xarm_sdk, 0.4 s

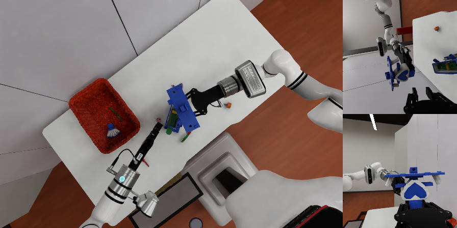R 411 15 300, 21 98 -1, 98 -20 6, 30. L 412 110 310, 35 -91 -22, 4 26 -97, 27. Camera 381 80 825, 8 -6 -100, -61 -79 0
right.set_servo_cartesian([410.8, 15.3, 300.1, 95.9, -86.3, 162.3])
right.set_gripper_position(411)
left.set_servo_cartesian([412.4, 110.3, 309.7, -103.1, 7.5, -160.5])
left.set_gripper_position(367)

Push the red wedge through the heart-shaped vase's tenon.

right.set_servo_cartesian([410.9, 15.3, 300.4, 96.8, -86.3, 161.3])
right.set_gripper_position(0)
left.set_servo_cartesian([401.2, 138.8, 265.3, -115.4, 11.0, -160.7])
left.set_gripper_position(383)
